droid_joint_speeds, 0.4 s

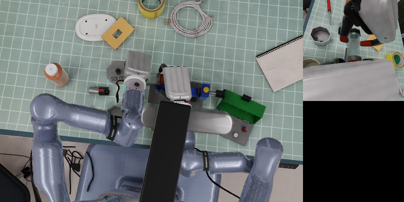R joints 55 -105 42 -116 -21 87 -76, 427 15 216, 22 59 -78, 95 6 31, 43, tips -13 63 148, -28 120 145, -27 76 81, -46 82 80, -64 89 75. L joints -82 -81 -44 -106 -37 85 86, 429 67 210, -10 -26 -96, 99 3 -12, 31, tips 13 69 143, 28 117 141, 26 80 79, 43 82 74, 61 89 69. Camera 141 7 1386, 18 2 -98, 13 -99 0

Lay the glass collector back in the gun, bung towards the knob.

[-0.01, 0.03, 0.00, -0.01, 0.01, -0.03, 0.00, 0.50, 0.000, -0.002, 0.001, 0.000, 0.002, 0.001, 0.000, 0.000, 0.000, 0.000, 0.000, 0.000, 0.000, 0.000, 0.000, -0.01, 0.00, 0.00, 0.01, -0.01, 0.01, 0.00, 1.00, 0.000, 0.000, 0.000, 0.000, 0.000, 0.000, 0.000, 0.000, 0.000, 0.000, 0.000, 0.000, 0.000, 0.000, 0.000]
